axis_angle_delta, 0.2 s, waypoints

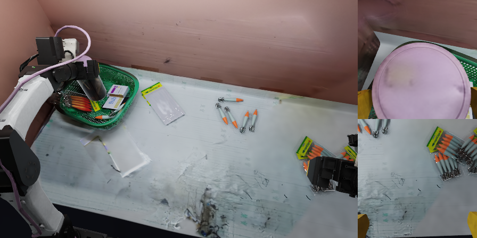R 270 -354 304, 47 -2 -88, -1 -100 2, 94. L 535 438 193, 72 17 -67, 24 -97 1, 94. Camera 59 -28 799, 49 10 -87, 20 -98 0

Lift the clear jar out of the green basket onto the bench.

left position: 1.1 0.3 0.3; rotation: 0.21 -0.85 -0.48 1.1
